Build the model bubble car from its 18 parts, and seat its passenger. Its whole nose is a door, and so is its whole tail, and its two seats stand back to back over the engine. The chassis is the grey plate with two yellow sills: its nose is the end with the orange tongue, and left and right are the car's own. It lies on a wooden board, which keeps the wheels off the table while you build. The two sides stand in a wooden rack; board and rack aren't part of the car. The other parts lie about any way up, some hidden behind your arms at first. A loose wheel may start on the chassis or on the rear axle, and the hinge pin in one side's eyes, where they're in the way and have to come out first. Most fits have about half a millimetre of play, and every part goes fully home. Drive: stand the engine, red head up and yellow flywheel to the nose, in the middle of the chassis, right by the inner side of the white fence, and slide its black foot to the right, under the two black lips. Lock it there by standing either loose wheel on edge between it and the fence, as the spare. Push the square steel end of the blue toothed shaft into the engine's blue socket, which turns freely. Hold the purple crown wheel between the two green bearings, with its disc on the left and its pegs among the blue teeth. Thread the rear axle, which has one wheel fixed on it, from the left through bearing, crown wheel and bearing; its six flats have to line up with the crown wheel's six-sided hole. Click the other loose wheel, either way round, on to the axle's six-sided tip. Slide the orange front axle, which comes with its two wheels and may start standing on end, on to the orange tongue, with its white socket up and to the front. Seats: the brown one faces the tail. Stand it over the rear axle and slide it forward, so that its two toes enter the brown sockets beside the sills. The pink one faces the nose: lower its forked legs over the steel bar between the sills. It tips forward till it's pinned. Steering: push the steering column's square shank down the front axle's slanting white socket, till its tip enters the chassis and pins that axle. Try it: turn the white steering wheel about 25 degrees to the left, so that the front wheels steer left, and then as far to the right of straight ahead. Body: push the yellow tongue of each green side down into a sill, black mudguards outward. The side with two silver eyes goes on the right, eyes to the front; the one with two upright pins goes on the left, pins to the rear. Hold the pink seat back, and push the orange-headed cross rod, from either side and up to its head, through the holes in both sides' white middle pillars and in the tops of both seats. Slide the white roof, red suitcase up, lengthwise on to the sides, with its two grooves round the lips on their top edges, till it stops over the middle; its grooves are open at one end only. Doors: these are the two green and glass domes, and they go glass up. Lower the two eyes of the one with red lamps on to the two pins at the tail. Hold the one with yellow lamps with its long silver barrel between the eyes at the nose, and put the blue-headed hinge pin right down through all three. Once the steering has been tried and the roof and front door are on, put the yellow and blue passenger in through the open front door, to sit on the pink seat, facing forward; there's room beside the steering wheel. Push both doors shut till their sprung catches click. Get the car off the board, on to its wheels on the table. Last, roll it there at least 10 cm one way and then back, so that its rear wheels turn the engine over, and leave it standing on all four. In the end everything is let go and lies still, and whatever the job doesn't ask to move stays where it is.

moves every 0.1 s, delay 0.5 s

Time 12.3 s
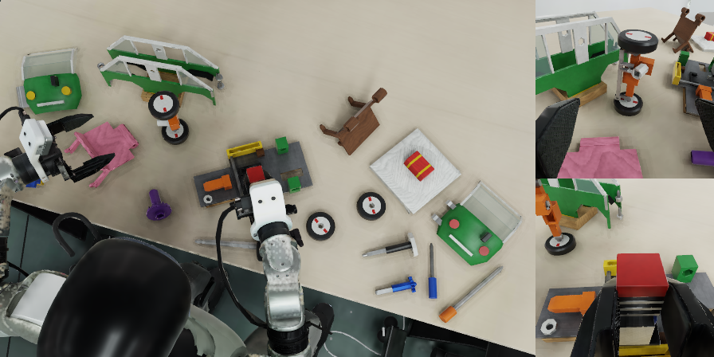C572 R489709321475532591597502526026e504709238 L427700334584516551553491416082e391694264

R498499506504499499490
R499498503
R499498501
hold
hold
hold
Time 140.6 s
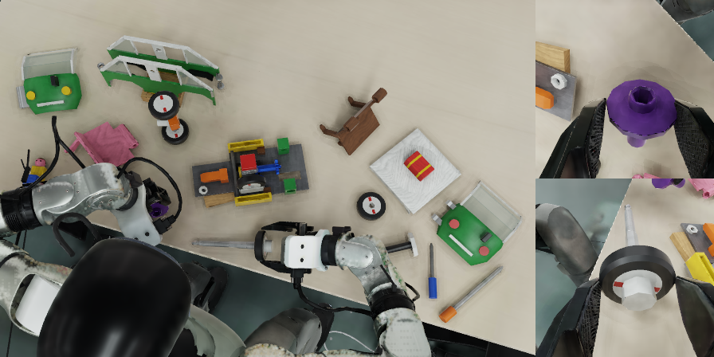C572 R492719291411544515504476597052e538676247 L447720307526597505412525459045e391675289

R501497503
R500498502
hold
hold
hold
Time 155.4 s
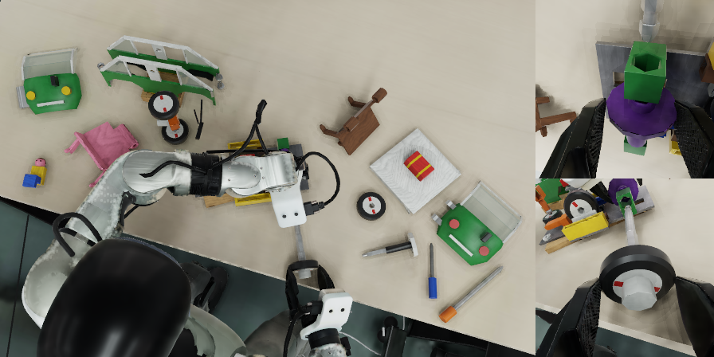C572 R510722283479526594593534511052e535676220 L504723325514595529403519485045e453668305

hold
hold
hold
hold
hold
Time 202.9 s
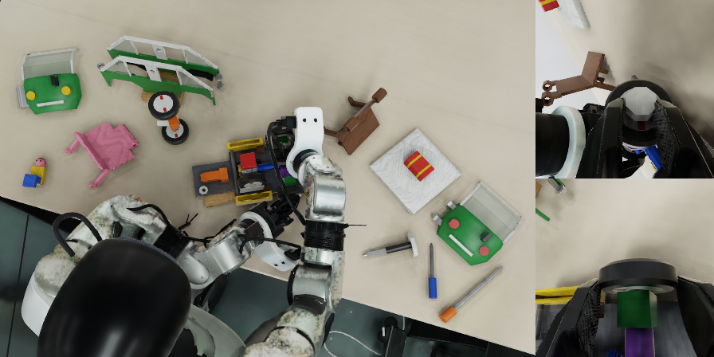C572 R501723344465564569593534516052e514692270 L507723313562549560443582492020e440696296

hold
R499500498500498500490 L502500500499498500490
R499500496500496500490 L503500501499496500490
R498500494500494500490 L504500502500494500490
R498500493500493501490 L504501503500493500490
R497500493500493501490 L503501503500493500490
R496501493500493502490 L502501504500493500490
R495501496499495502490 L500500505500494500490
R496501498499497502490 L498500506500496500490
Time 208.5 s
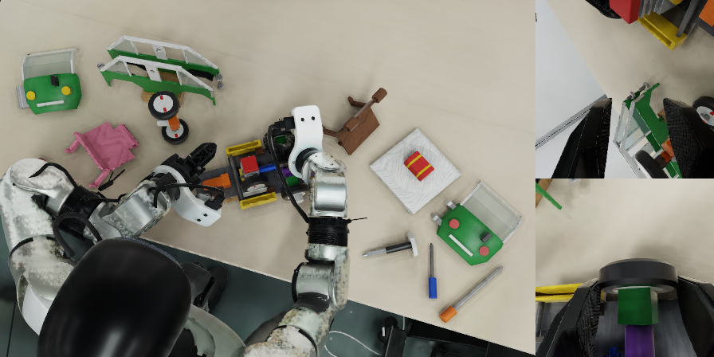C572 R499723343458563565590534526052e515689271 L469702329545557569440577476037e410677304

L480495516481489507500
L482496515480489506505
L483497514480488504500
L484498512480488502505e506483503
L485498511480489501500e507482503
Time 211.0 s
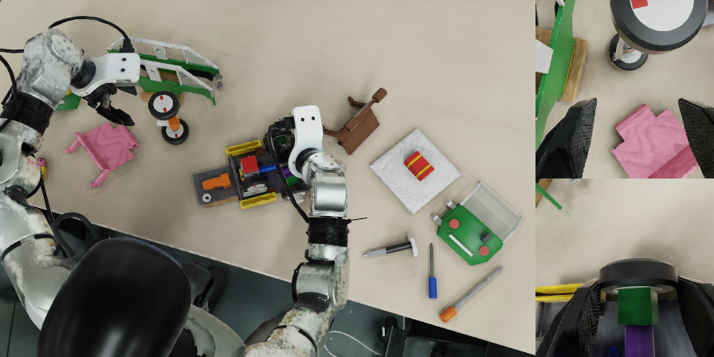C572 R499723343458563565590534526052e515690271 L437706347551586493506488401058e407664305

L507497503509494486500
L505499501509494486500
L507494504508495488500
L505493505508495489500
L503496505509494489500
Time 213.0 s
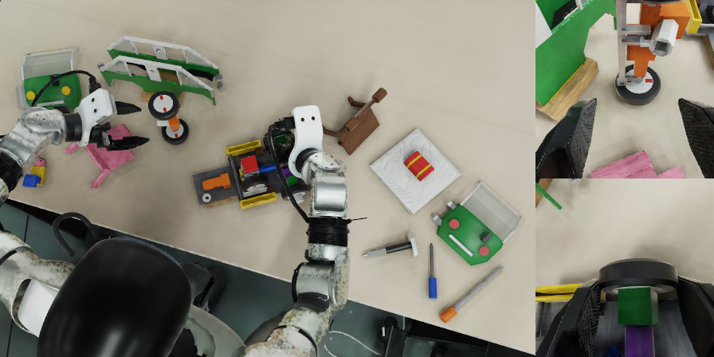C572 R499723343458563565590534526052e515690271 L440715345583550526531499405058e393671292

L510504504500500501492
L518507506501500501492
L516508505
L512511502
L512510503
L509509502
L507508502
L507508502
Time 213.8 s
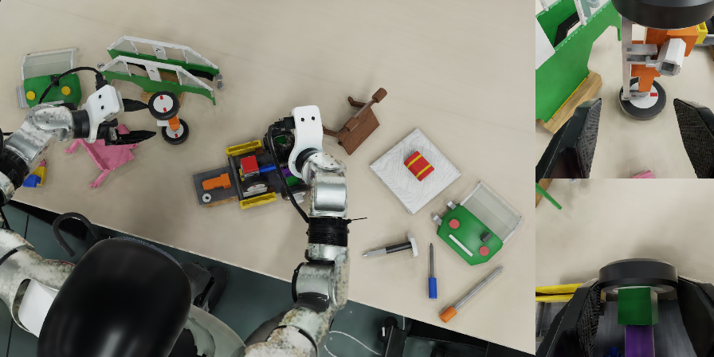C572 R499723343458563565590534526052e515690271 L444715347583548528532501405051e394672294

L509507502
L507507501
L507507501
L508507501
L507506501
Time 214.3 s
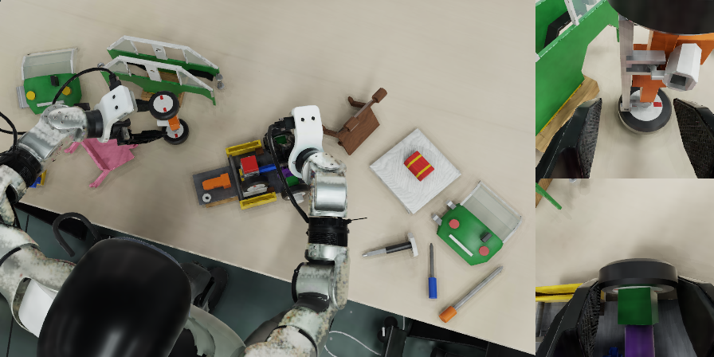C572 R499723343458563565590534526052e515690271 L448718348583549528532501405051e397675296

L504504500500501502460
L502503499500501502460
L502503499500501501464
L502502499500501501470
L502502499499501501470
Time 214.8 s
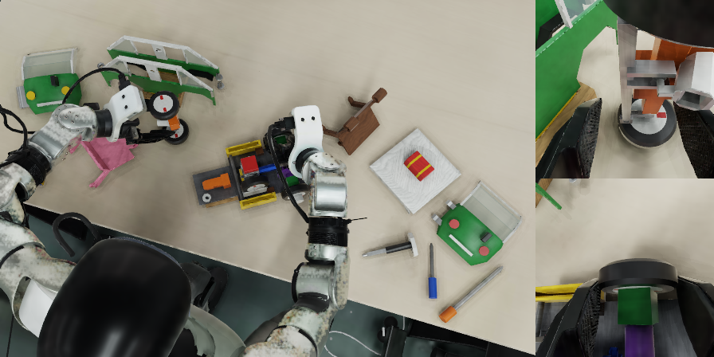C572 R499723343458563565590534526052e515690271 L451720349582549528532501405051e399677297

L502502498499501501470
L501502498
L501502498
L500502499
L500502499
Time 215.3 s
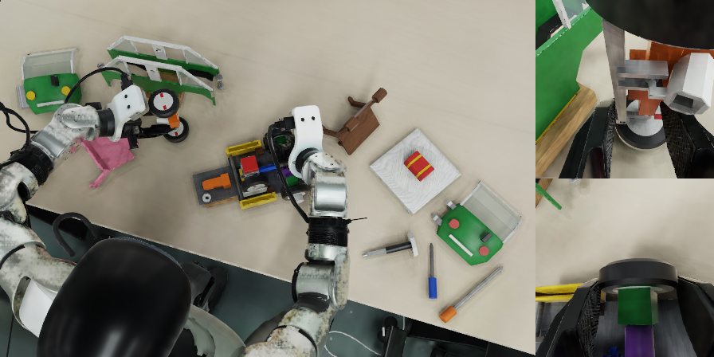C572 R499723343458563565590534526052e515690271 L451720350582550528532501405031e399677297

L500502499
L500502498
L500502499
hold
hold
L500501498
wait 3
L499501500500500500516
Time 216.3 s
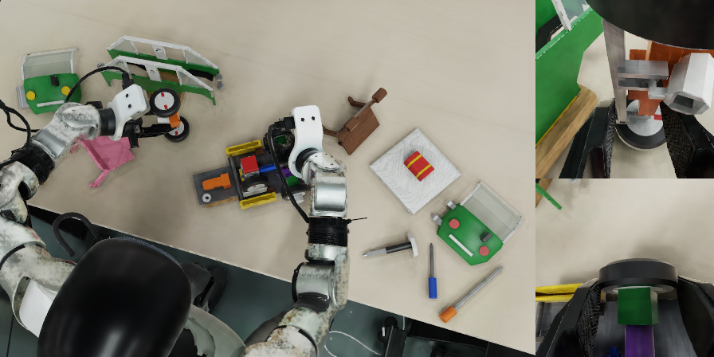C572 R499723343458563565590534526052e515690271 L451720350582550528532501405031e400677298

L498501501500500500516
L499500501500500500513
L502492505503499498500
L502492505503500498500
L502493504
L501495503
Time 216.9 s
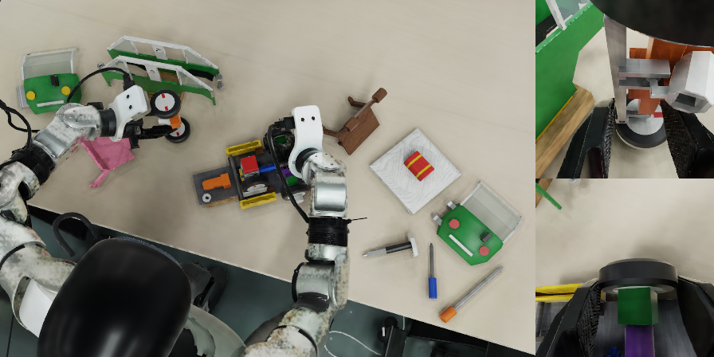C572 R499723343458563565590534526052e515690271 L451722349582551527531500405038e400677298

L491492498
L482488494
L477484491
L479484489
L488489493
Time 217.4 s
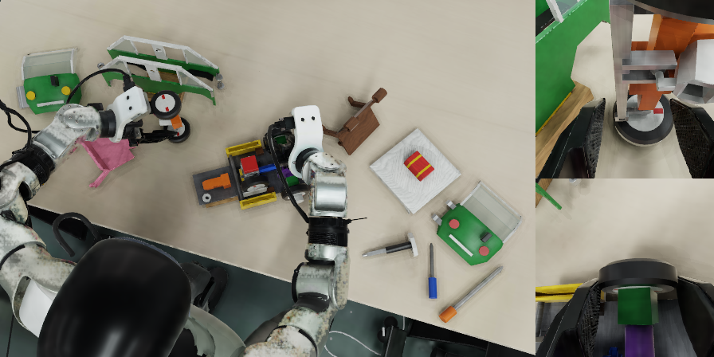C572 R499723343458563565590534526052e515690271 L451721349582551527531501405046e399677297

L497494497
L501498499
hold
hold
L495498498500500500514
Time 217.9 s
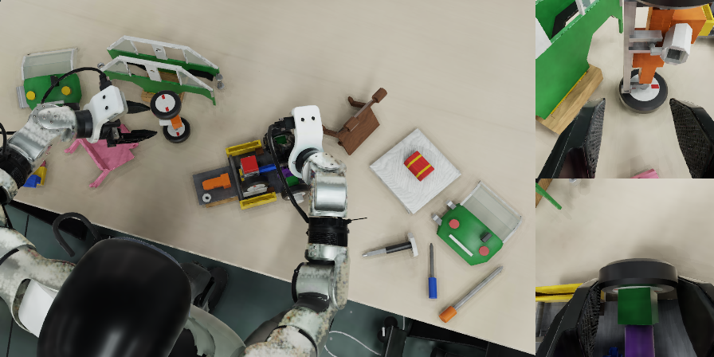C572 R499723343458563565590534526052e515690271 L442716347581551528532501405046e395673294

L491495497500500500514
L493496497500500500507
L498498498
hold
hold
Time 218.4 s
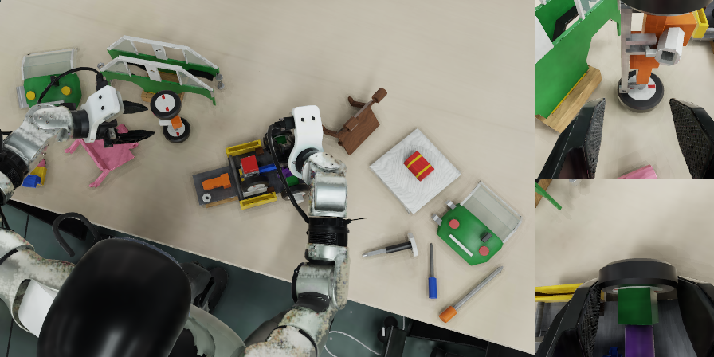C572 R499723343458563565590534526052e515690271 L442715346582550527531501405049e394672293

hold
hold
hold
hold
L509505503501498500491
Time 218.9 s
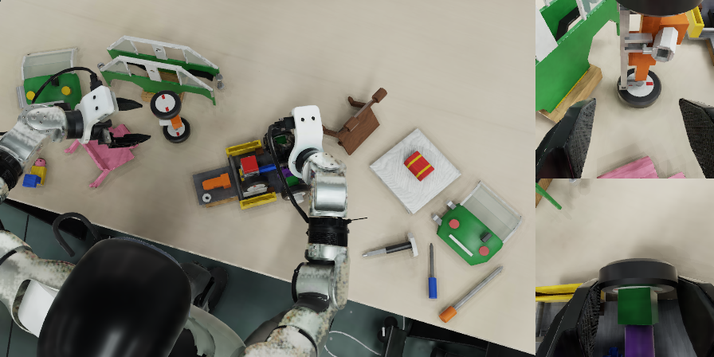C572 R499723343458563565590534526052e515690271 L440714346582550527531501405059e393671293

L518509505501496500491
L517509504501497501495
L514511503
L512511504
L509509503
L506508503
L507508503
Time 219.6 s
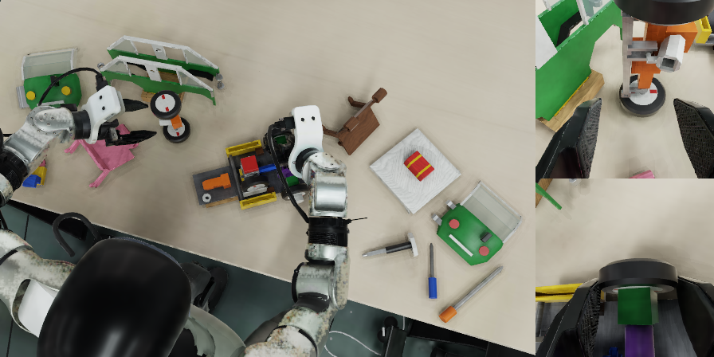C572 R499723343458563565590534526052e515690271 L444715347582549531534502406051e394672293

L508508503
L506508503
L506507503
L507507503
L505506502
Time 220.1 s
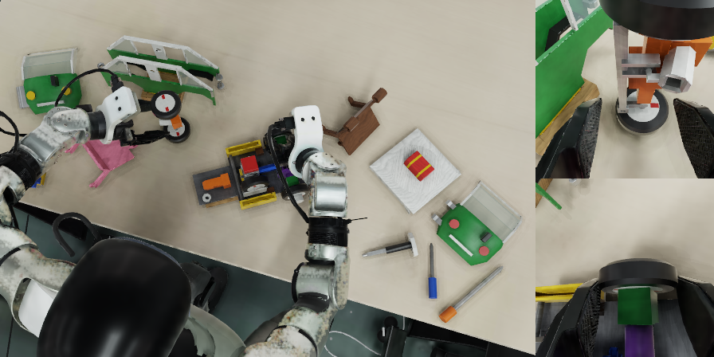C572 R499723343458563565590534526052e515690271 L449718348582549531534502406051e396675295

L503505501500499501460
L501504500500499501460
L501503500500500501464
L501503499500500501470
L501503499499500501470
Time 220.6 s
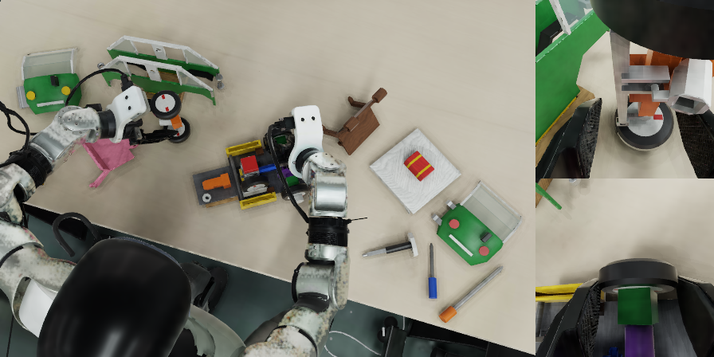C572 R499723343458563565590534526052e515690271 L452720349582549531534502406051e398677297

L501503499499500501470
L500503499
L500503499
L500502499
L500502499
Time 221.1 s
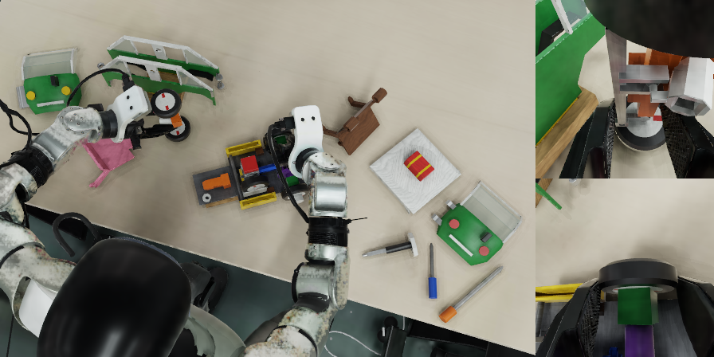C572 R499723343458563565590534526052e515690271 L452720350581549532535503406031e399677297

L499502499
L499502499
L499502499
hold
hold
hold
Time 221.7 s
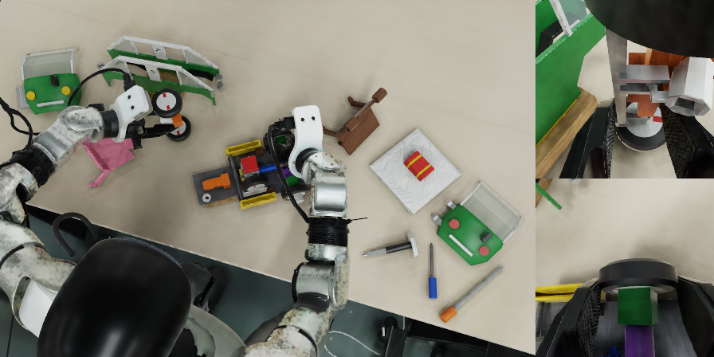C572 R499723343458563565590534526052e515690271 L452720350581549532535503406031e399677297

hold
L500501499500500500516
L500501499500500500516
L500501500500500500513
L504491504503500497500
L504491504503500498500
L502493504
L501495502
L491491498
L482487493
L477484490
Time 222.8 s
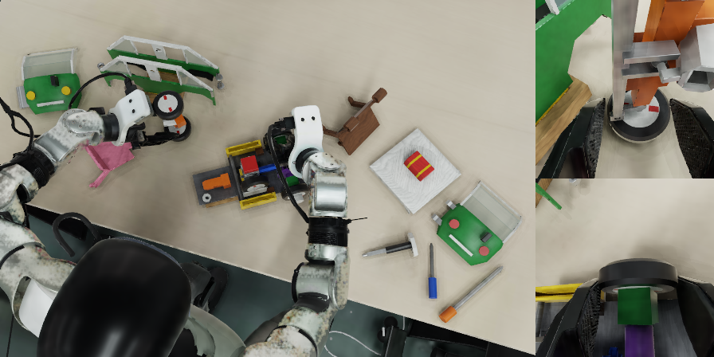C572 R499723343458563565590534526052e515690271 L452722349580552531535502406046e399677297

L479484488
L489489492
L497494496
L501499499
hold
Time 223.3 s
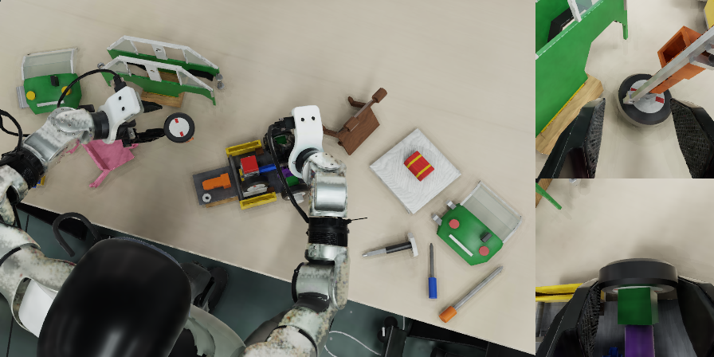C572 R499723343458563565590534526052e515690271 L447719349579551533536504407046e396674295

hold
hold
hold
hold
L496498498500500500514
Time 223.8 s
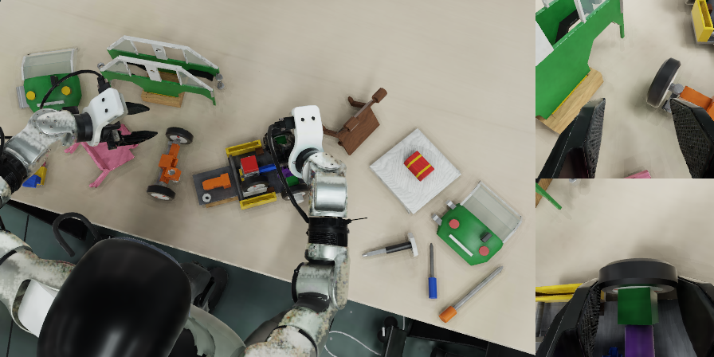C572 R499723343458563565590534526052e515690271 L443715346580550532535503406046e393671293

L492495496500500500514
L493496497500500500507
L499497498
hold
hold
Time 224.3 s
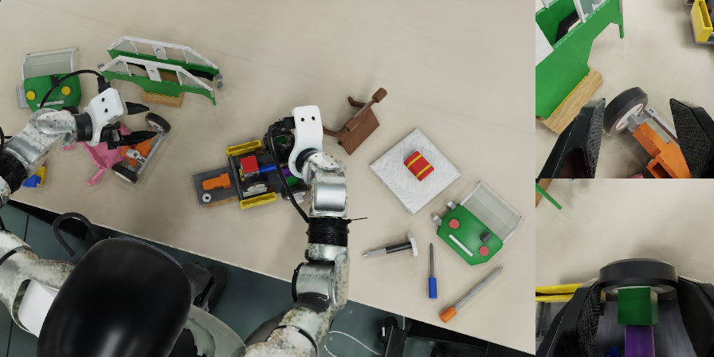C572 R499723343458563565590534526052e515690271 L443715346580550532535503406049e393671292

hold
hold
hold
hold
hold
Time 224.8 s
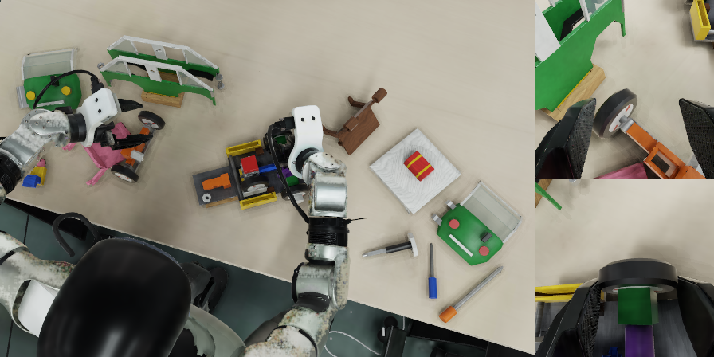C572 R499723343458563565590534526052e515690271 L441714346580550532535503407059e392669292

L499499500501506505500
L500498499503513510500
L498499499505516514500
L497503496504517516500
L497503496503517516500
L498502497503517516500
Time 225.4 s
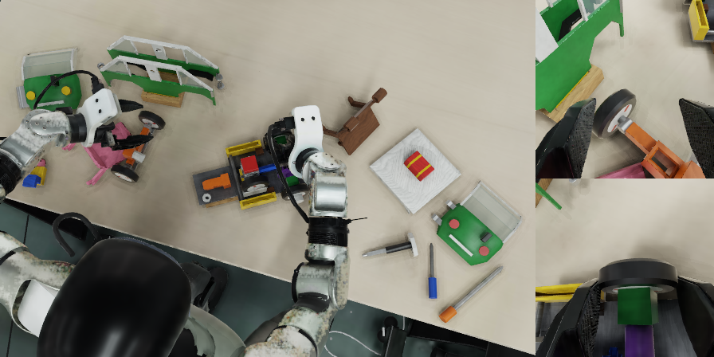C572 R499723343458563565590534526052e515690271 L442713345581550531534503406059e392669292

L497503497504516516500
L497503497504517516500
L498502497504517516500
L499501497504517516500
L498502497504517516500
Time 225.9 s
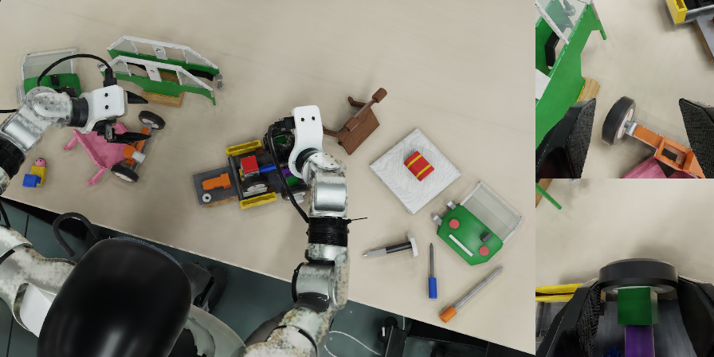C572 R499723343458563565590534526052e515690271 L442710345576563516508515401059e395668295

L499502497504517516500
L499502497505517515500
L499502497505517515500
L500502497505518515500
L500501498505518516500
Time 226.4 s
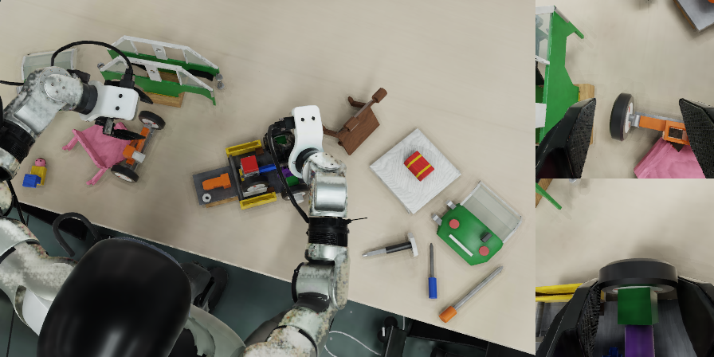C572 R499723343458563565590534526052e515690271 L443709344563578502478521405059e399666299

L500501498505517516500
L500501498505517516500
L500502498505517516500
L500501498505518515500
L500501498505518515500
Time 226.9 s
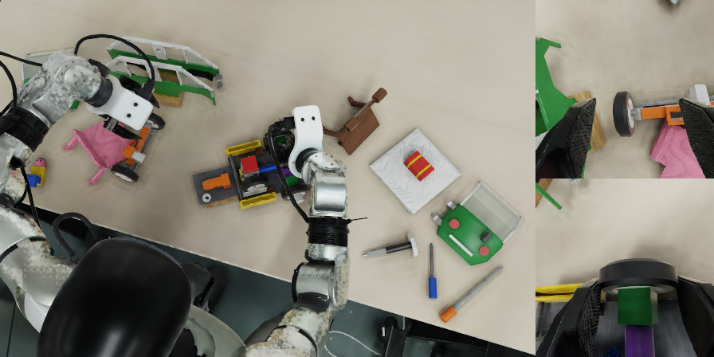C572 R499723343458563565590534526052e515690271 L443709342543590494446520418059e404665303

L500501499505518515500
L501501499505518516500
L501501499506518516500e514488505
L500500499506518516500e513486505
L500503498505518516500
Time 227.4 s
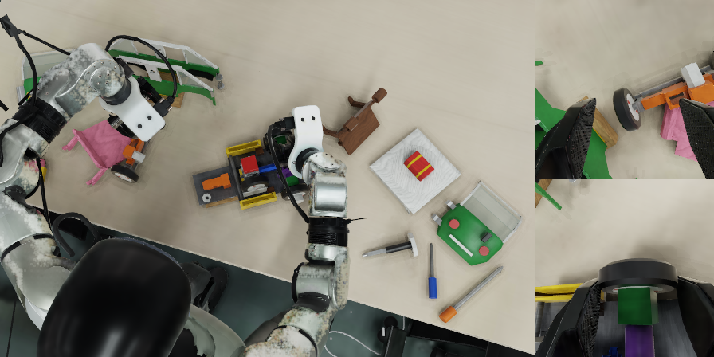C572 R499723343458563565590534526052e515690271 L444709341523597493425512435059e408663306

L500505498504518516500
L501502499505518515500
L501500500506518515500
L501500500507518515500e513487502
L501500501507518516500e515486502
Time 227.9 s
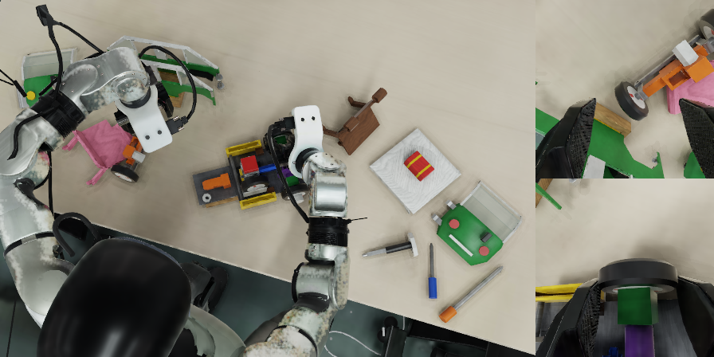C572 R499723343458563565590534526052e515690271 L444708341500600498409499458059e414659308

L499503500506518516500
L499505499505518516500
L500502501506518515500
L501500502507519516500
L501499503507519516500e517488500
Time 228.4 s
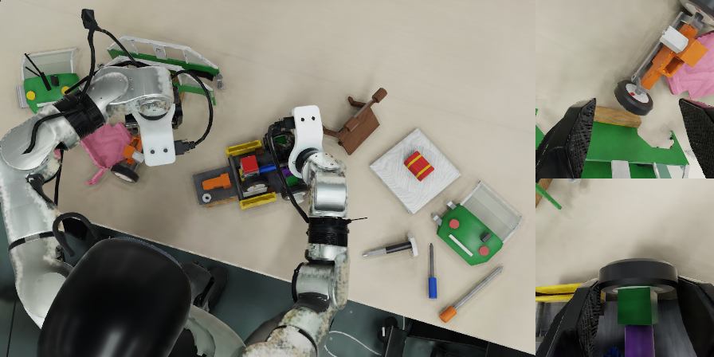C572 R499723343458563565590534526052e515690271 L445709340480598508403482482059e419657310

L501499504507519516500e518486499
L498501503506518516500
L496503502506517516500
L499500504507518515500
L500498505506512510500e511493499
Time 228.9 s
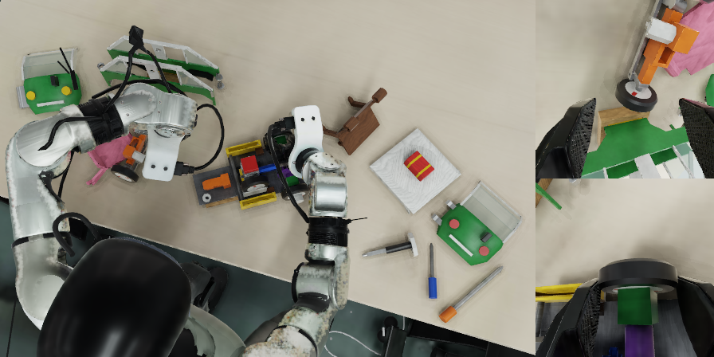C572 R499723343458563565590534526052e515690271 L446710339464591522408462507059e423655310

L500497505504506506500e508492498
L499498504503502503500
L499499502
L500498503
L500497503
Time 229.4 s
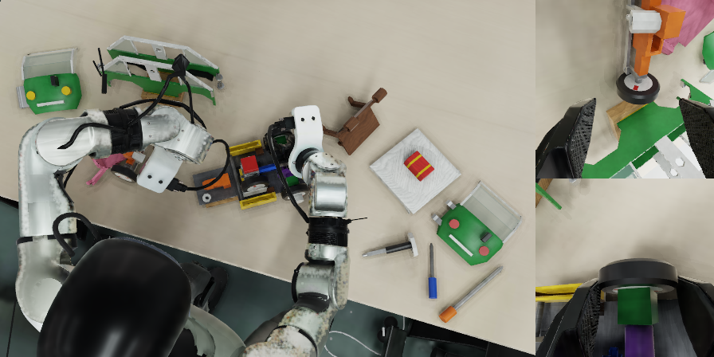C572 R499723343458563565590534526052e515690271 L446712338454580539422443527059e429653310

L500498503
L501498502
L500499502
hold
hold
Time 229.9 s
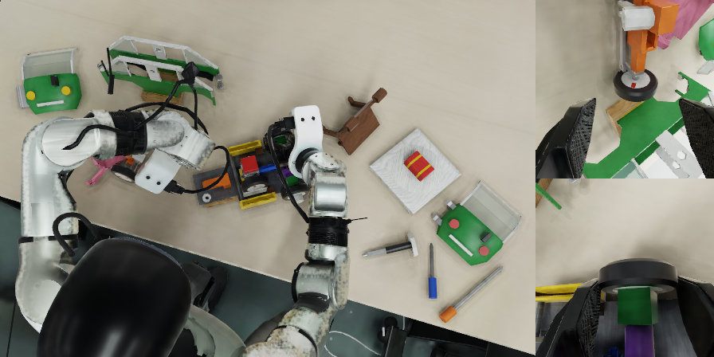C572 R499723343458563565590534526052e515690271 L446711339453578542425440528059e431651310

hold
hold
L498497497502494495500
L496495494504488491500
L495496490505484489500
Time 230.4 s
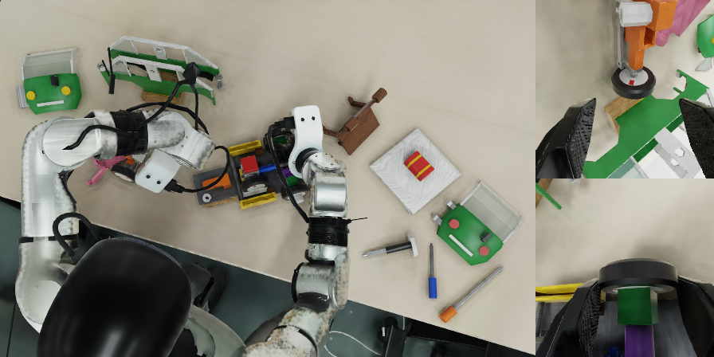C572 R499723343458563565590534526052e515690271 L446711339453577543426439528059e430651310

L496498488506483489500e490489496
L494499488507482489500e492488496
L491502487507481490500
L489504487506481490500
L492503489507482491500
L491502490507482491500e496495497
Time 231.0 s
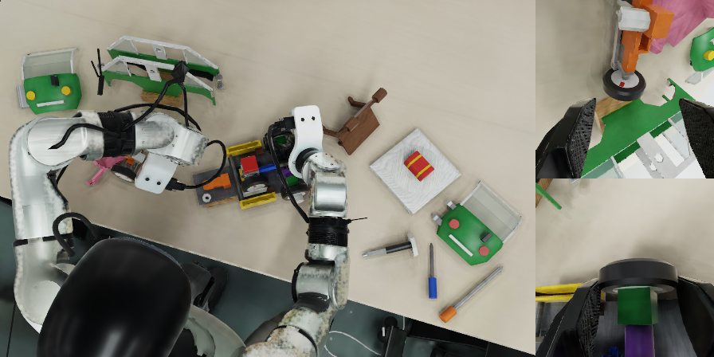C572 R499723343458563565590534526052e515690271 L444709338455579541416447510059e426649309

L492502490507482491500e498493497
L490503490507481491500
L490504490507481492500
L491503492508481491500
L491502492508482491500
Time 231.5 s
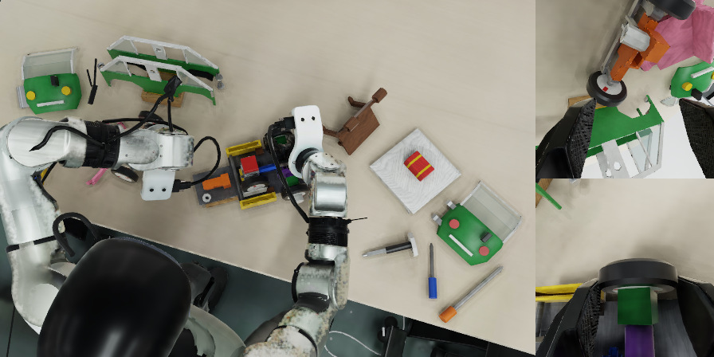C572 R499723343458563565590534526052e515690271 L440709335456581539410460483059e422647308

L492502493508482491500e499498499
L493501493508482491500e501498499
L491502493507481491500
L490502493507481491500
L492501495507482490500
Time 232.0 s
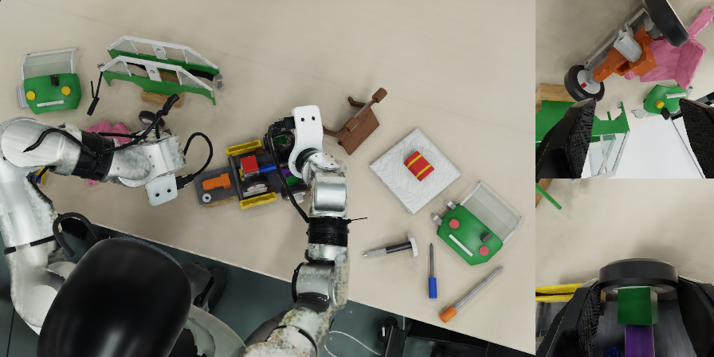C572 R499723343458563565590534526052e515690271 L436709332456582537416478451059e421646307

L493500496507483489500
L494499497503484488500
L495497499499485486500
L502496502494489489500
L508496503492493493500
